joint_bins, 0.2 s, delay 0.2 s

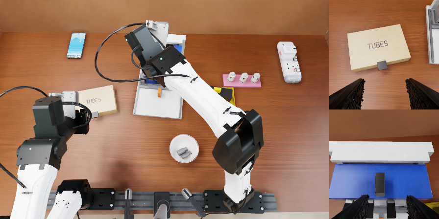R joints 41 112 108 -46 35 33, 445 0 274, 78 -9 -62, -11 -99 1, 35. L joints 2 45 41 -42 2 1, 249 258 204, 70 1 -71, 1 -100 0, 41. Camera -44 -21 886, 41 1 -91, 1 -100 0

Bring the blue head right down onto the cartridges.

128 129 129 127 128 128 102 128 128 128 128 128 128 115
